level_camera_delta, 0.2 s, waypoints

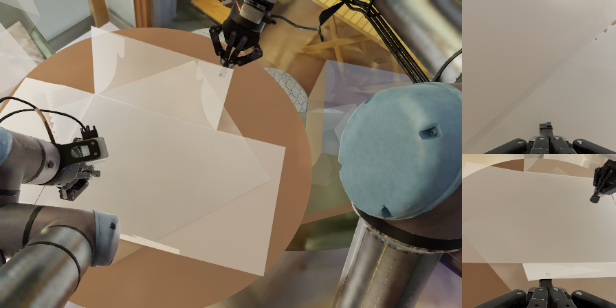R 85 572 500, -26 87 -42, -95 -15 29, 0. L -183 706 285, 27 91 30, 12 -34 93, 1. Camera 751, 16 88 45, 98 -18 0

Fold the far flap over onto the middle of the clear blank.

R493497477502500499500 L500500500500500500499
